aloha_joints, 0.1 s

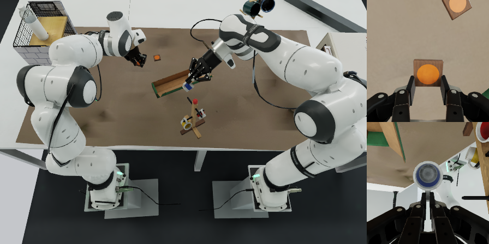R joints 22 -2 4 -121 57 104 63, 369 3 240, -41 70 -58, -86 -50 0, 7. L joints -5 13 -11 -118 -4 136 8, 591 279 67, 5 -10 -99, -30 -95 8, 39. Camera -203 21 1079, 40 0 -92, 1 -100 0
[-0.088, 0.220, -0.192, -2.053, -0.072, 2.368, 0.144, 0.45, 0.384, -0.032, 0.070, -2.119, 0.996, 1.816, 1.099, 0.09]

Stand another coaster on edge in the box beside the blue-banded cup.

[-0.029, 0.083, -0.242, -2.194, -0.303, 2.430, 0.484, 0.00, 0.413, 0.024, 0.103, -1.969, 0.752, 1.872, 1.318, 0.00]
